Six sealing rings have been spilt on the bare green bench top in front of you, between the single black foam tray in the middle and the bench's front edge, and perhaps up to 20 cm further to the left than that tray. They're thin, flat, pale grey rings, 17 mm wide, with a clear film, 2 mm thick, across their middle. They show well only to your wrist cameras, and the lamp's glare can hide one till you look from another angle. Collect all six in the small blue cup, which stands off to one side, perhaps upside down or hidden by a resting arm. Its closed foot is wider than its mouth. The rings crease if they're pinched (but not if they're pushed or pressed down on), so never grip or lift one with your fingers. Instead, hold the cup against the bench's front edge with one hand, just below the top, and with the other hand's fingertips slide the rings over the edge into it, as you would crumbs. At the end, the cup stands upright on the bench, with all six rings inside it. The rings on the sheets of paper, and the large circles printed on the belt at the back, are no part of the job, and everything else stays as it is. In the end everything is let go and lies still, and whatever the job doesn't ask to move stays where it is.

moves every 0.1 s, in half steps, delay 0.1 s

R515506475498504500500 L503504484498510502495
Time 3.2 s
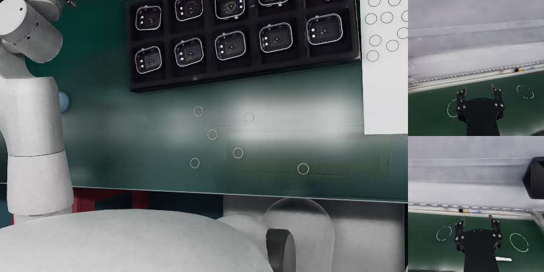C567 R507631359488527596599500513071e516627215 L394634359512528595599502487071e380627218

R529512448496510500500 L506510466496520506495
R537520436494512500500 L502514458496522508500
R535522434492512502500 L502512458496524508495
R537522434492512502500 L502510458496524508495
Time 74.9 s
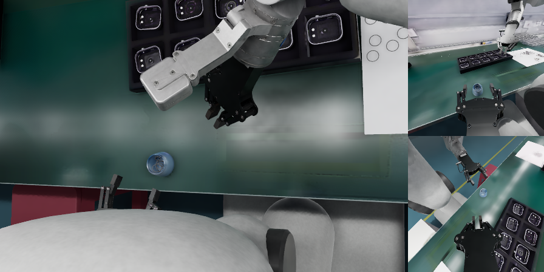C567 R443647264444567451435500576012e550580263 L404656242527526593596500472069e336579177

hold
hold
hold
hold
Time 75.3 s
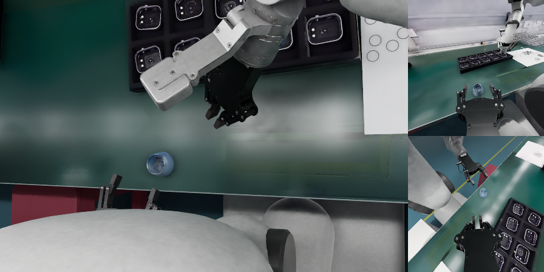C567 R443647264444567451435500576012e550580263 L404656242527526593596501472069e336579177

hold
hold
hold
hold
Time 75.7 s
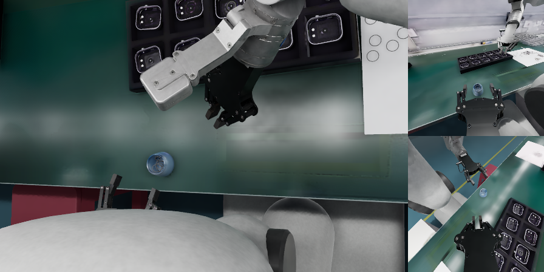C567 R443647264444567451435500576012e550580263 L404656242527526593596501472069e336578177

done
